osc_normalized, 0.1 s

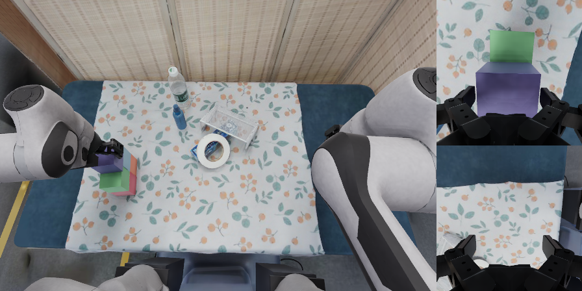R 336 -253 326, 2 1 -100, -100 -1 -2, 85. L 378 372 195, 0 0 -100, -18 98 0, 85. Camera 146 -3 879, 39 3 -92, 5 -100 -1

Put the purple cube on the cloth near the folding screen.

[0.000, 0.000, 0.000, 0.000, 0.000, 0.000, -1.00, 0.003, -0.002, 0.003, 0.000, 0.000, 0.000, -0.06]
